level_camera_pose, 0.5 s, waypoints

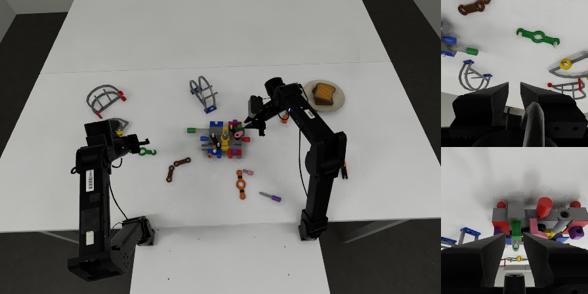R 87 830 564, -64 77 3, -5 0 -100, 23. L -309 735 431, 13 75 65, -98 20 -4, 17. Camera 908, -2 87 49, 100 2 0
R522707391436577503495500400023 L423684358513575565402520496017

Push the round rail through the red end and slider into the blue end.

R522706391435576503496500400024 L423684358513575565402520496018
